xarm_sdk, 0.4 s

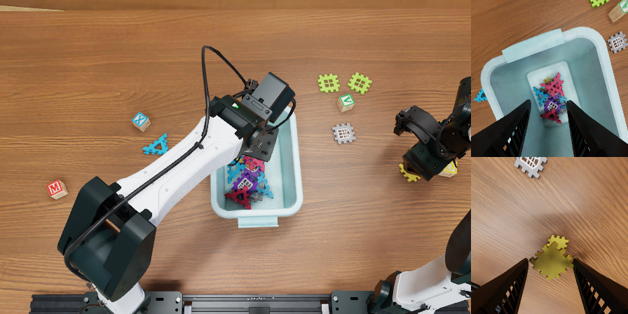R 301 -350 91, 8 5 -100, 66 -75 2, 62. L 326 8 133, 31 -8 -95, -30 -95 -2, 51. Camera 13 33 896, 34 1 -94, 0 -100 -1
right.set_servo_cartesian([300.7, -350.5, 90.8, 178.9, -5.3, 41.5])
right.set_gripper_position(541)
left.set_servo_cartesian([326.3, 8.2, 133.0, -178.8, -18.8, -18.0])
left.set_gripper_position(441)

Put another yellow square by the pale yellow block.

right.set_servo_cartesian([303.1, -372.4, 25.3, 181.6, -6.6, 50.8])
right.set_gripper_position(485)
left.set_servo_cartesian([323.9, -1.0, 72.5, -182.6, -23.3, 2.7])
left.set_gripper_position(431)
